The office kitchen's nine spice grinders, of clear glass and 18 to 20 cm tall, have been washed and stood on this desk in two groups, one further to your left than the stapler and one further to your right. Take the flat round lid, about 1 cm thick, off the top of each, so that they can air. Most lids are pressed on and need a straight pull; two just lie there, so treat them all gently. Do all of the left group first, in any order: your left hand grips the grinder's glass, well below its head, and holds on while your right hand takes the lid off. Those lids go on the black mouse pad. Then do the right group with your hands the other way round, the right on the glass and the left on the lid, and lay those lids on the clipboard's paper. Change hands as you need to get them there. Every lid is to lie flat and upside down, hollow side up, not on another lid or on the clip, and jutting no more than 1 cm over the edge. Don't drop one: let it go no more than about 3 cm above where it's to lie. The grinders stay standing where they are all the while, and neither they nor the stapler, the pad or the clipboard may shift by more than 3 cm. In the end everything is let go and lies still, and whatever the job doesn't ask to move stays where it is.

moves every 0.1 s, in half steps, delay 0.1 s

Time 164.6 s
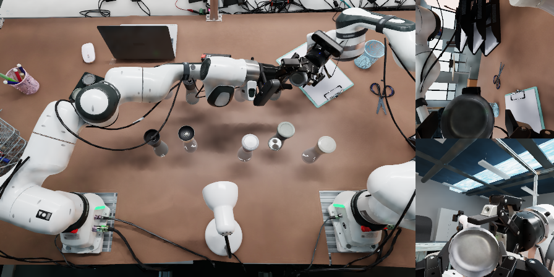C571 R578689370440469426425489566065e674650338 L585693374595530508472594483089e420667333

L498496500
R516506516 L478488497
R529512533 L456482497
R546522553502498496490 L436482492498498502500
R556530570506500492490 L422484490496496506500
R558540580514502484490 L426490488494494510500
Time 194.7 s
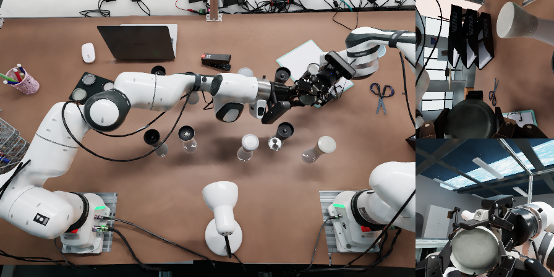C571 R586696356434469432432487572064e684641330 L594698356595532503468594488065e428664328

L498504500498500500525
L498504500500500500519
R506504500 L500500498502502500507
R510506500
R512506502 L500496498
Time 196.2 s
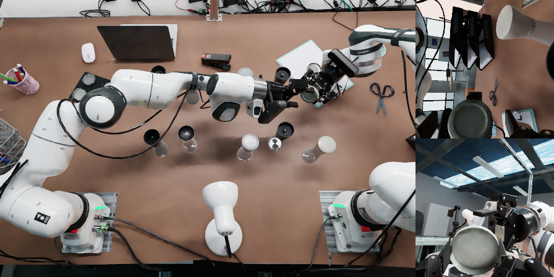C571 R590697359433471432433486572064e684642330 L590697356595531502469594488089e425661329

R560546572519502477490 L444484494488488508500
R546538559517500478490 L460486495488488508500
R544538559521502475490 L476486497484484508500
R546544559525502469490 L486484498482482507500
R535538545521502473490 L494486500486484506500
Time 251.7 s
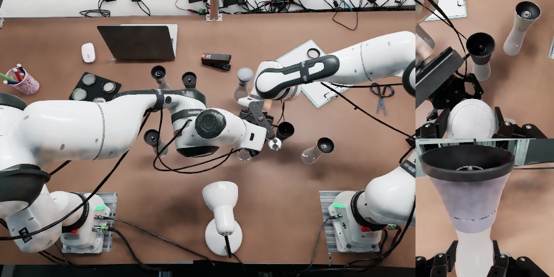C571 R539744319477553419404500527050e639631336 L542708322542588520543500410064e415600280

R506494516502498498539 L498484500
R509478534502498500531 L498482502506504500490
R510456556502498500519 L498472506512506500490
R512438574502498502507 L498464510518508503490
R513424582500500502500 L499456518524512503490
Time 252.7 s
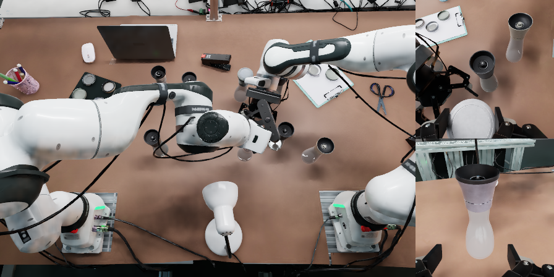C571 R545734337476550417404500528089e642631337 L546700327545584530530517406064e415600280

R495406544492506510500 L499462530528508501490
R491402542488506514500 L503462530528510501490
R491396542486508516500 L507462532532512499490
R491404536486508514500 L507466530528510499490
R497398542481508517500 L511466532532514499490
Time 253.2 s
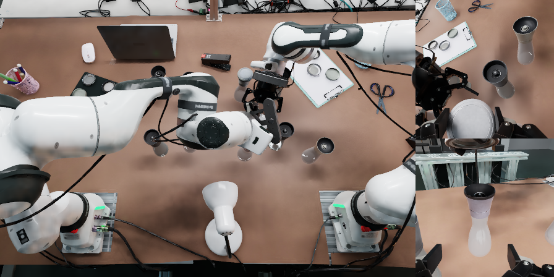C571 R548722346473546415405497530089e645631336 L549695333548578540520535409064e415600280

R501392544477508519500 L517466535534518499490
R497404536479508517500 L515474528528514497490
R503404538475508519500 L521474531530516497490
R511402536469508521500 L527476533536520497490
R521398537461508523500 L535474537542524499490
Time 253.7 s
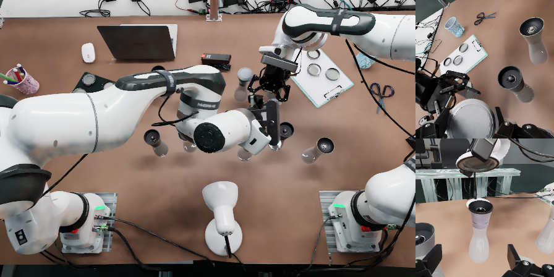C571 R552711352468536412406495533089e649633337 L551689339553569549509553416064e415600280

R527398539457510523500 L541476537542524499490
R533402541455510523500 L547476537542526499490
R535406539453508521500 L549478538542528499490
R535408539453508521500 L549480540542528499490
R533410539453508521500 L549482540542528499490
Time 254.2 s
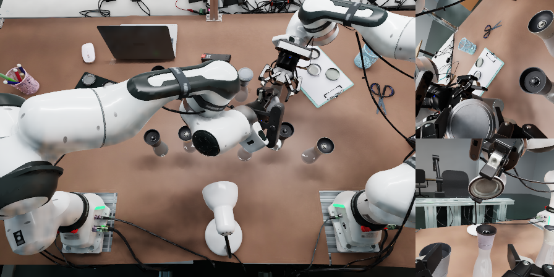C571 R561698358462508408407493537089e655642341 L557683347562553557493577436064e419603281

R529412539455506521500 L549484538540528499490
R525416537459506519500 L545486531536526499490
R517422533467504517500 L539490525528522499490
R511426528472504515500 L531492521524520501490
R507428522476504513500 L525494519520518501490
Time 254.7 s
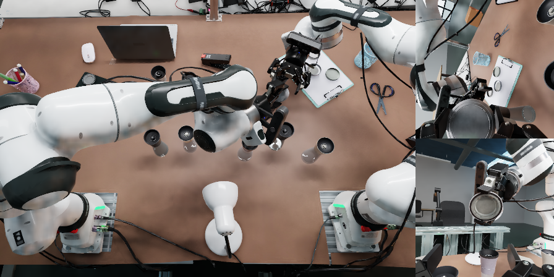C571 R567691362460486409409493541089e659650343 L564679352570541559485589457064e424606283

R505430518478504511500 L519496519518516501490
R506434516480502509500 L516498516514514500490
R502436510482502509500 L512502514512512500490
R498440504484502510500 L510504510510512498490
R496440500484502510500 L508504510508512498490
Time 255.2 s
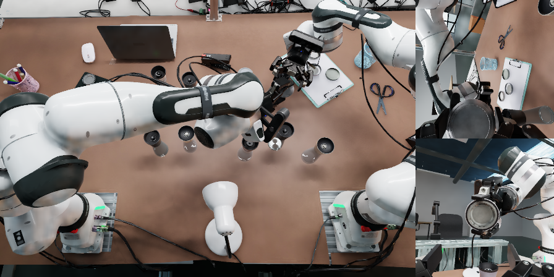C571 R568687363460475412410493543089e660653344 L567678354574535557480593470064e426608285

R496442496484502508500 L506504508506508498490
R498446498486502508500 L502504508504504498490
R500448500490502506500 L502504508
R500450504492502506500 L500504506
R500452506492502504500 L500504504
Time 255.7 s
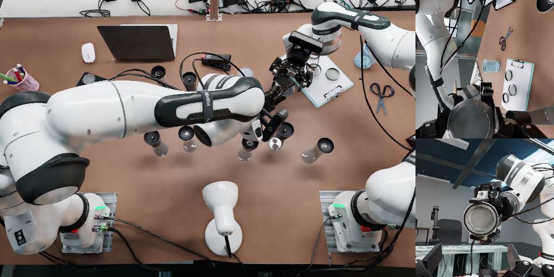C571 R568686362461471413410493543089e661654344 L568678355576532556479594474064e427609286

R498452506492502504500 L500504506
R498452506492502504500 L500504506
R500462504494502504500 L500504504
R502476502
R502490500
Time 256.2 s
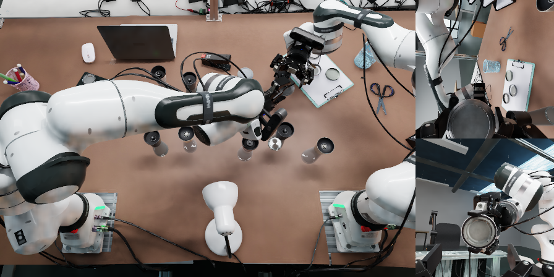C571 R568680363460467414411492544089e662653343 L568678356577532556479594474064e427609286

hold
hold
hold
hold
hold
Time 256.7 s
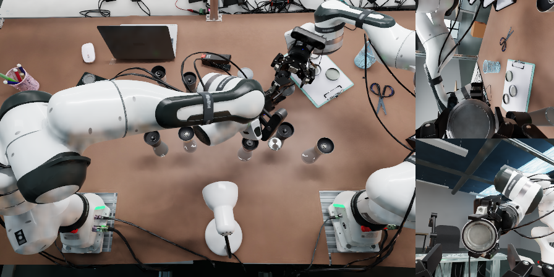C571 R568679362460466415411493544089e663653343 L568678356577532555480594474064e427609286

hold
R490496488
R483490473
R473482455
R468478441
R470478439506502496500
R476482443506504496500
R485488458508504498500
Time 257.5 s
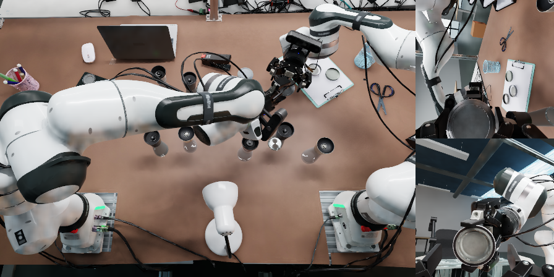C571 R563676355462464415410494543089e663650342 L568678356577532555480594474064e427609286

R491494470508506498500
R497500482508506500500
R498502490508506500500
R498502494506506500500
R498502496506506502500
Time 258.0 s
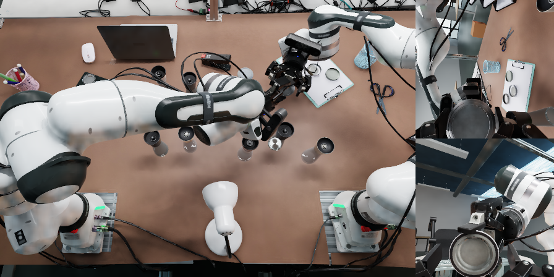C571 R562674351462465414410495542089e664646340 L568678356577532555480594474064e427609286

R498502496506506502460
R496504496508506500460
R498502496506504500460
R498500496506502500460
R498500496504502500460
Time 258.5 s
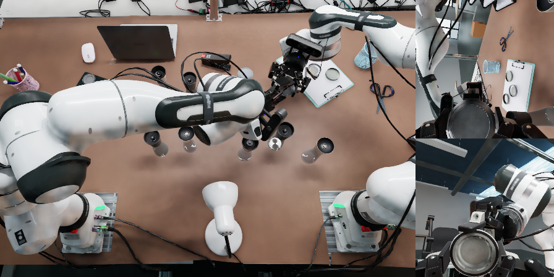C571 R562674351460466415411493544064e665645340 L568678355577532555479594474064e427609286

R498500498502500500460
R498502498502500500460
hold
hold
hold
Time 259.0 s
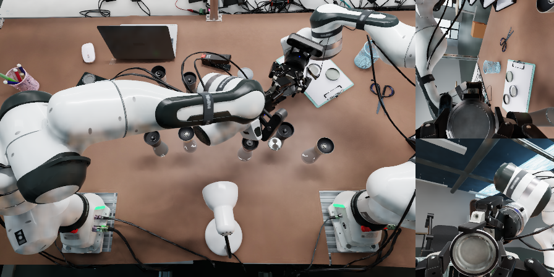C571 R562674351460468414411493545064e665643339 L568678355577532555479595475064e427609286

hold
L498502502498500500526
L498502502498500500526
L498502502498500500526
L498502502498500500520
L498502500500502502508
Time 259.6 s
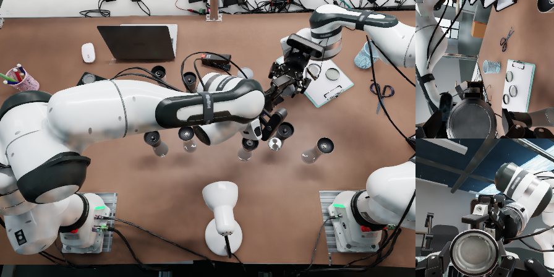C571 R562675350460467414411492545064e665643339 L568678356577532555480594474085e427609286

R502500504
R502500506
R502500506
R502500506
R502500506
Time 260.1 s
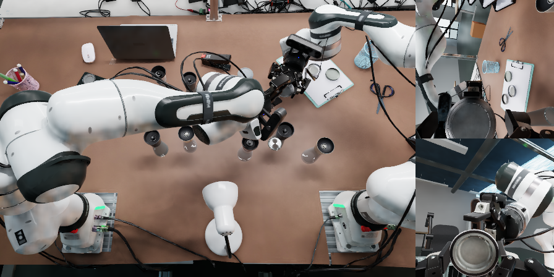C571 R561675350460467414411492544064e664643339 L568678356577532555479594473089e427609286

R502500506 L502496498
R502500504 L502496500
R511506524 L484490488
R521514543 L467482475
R532524563504500496490 L451476464498498498500
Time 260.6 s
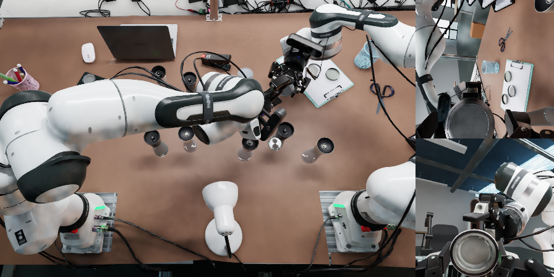C571 R562675352459468415411493545064e664643339 L568679355577533555479594474089e426609286

R542532573508498494490 L437470456496496496500
R548544573516498488490 L433468460490492494500
R554556572524500485490 L435470470488490492500
R544552553520498487490 L447478480490490492500
R549556546525500483490 L452488491486488492500
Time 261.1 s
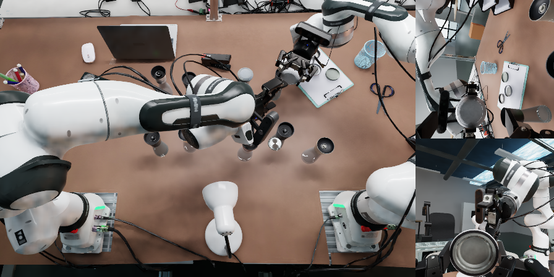C571 R570680366452482414414495550064e664644340 L560675350577534554480593469089e420604283

R553562542531500477490 L458494499484486490500
R559570540537504471490 L462500505480484489500
R563570542541506469490 L464500507478482487500
R565572538545508467490 L466500509478482487500
R567572534547506467490 L468500509478482487500
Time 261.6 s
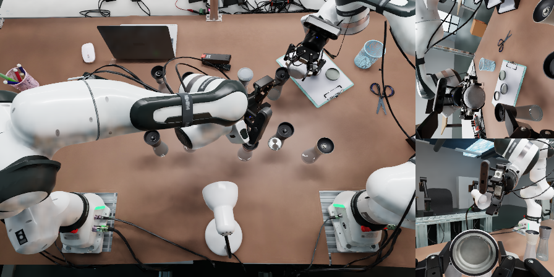C571 R579690375446508416416499554064e665641338 L556676352575536555487590459089e417602283

R569576532547506467490 L470500511478484489500
R569578526547504465490 L470500511476484489500
R569584522545502465490 L470500509476484489500
R569584518545502465490 L472500509476484487500
R572584516543500465490 L474500507476484487500
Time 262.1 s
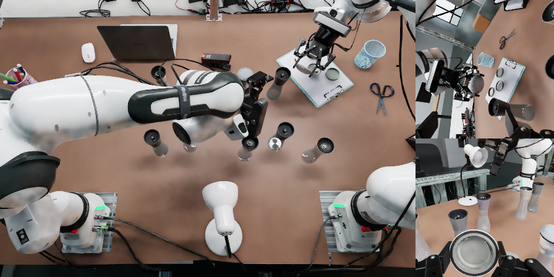C571 R588700385446540426419500559064e665631333 L553678355574538556495586449089e416602284

R574584516543498465490 L476500507476484489500
R576582514543496465490 L476502507476484489500
R574582514543496465490 L476502509476484489500
R576580514543496465490 L476504509476484489500
R578578514543494465490 L478504509476484489500
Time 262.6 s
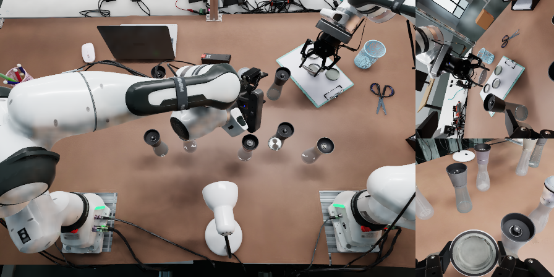C571 R598713393454569443422500563064e663621326 L550679358572541557503579439089e416602285

R580576512543494463490 L478506509476484487500
R580574512541492463490 L480506511474484487500
R580574510541492461490 L480508511474484487500
R580574510541492461490 L480508513474484489500
R576578510539494463490 L482510513474484487500
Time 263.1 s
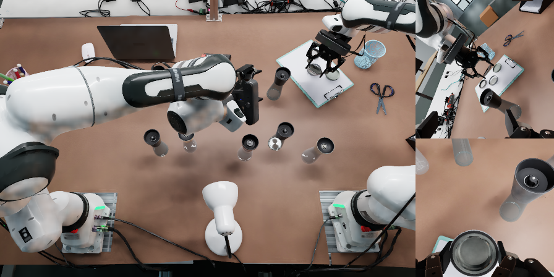C571 R611725400471590467423499564064e660612319 L547680361570544557513570430089e415602286

R570582508539496463490 L482510515472484487500
R550564498527496471490 L488508510478488489500
R536570493523496473490 L492508508480488491500
R530576495523496475490 L496508508480488491500
R524578499521496477490 L498508506482488491500
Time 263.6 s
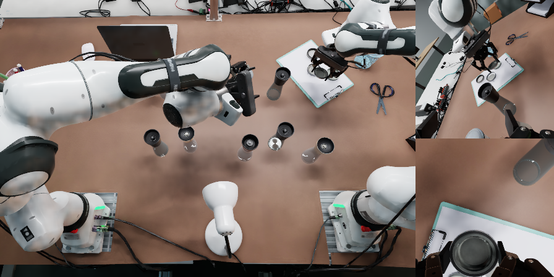C571 R622737405488599488424498564064e657608314 L543681364569547556521560423089e414602288

R514578492517496480490 L500508506484490492500
R506570488510496486490 L500508504486490494500
R498562490506496490490 L502508502486492494500
R496558492504494492490 L504508502488492496500
R492550494502494494490 L504508502490494496500
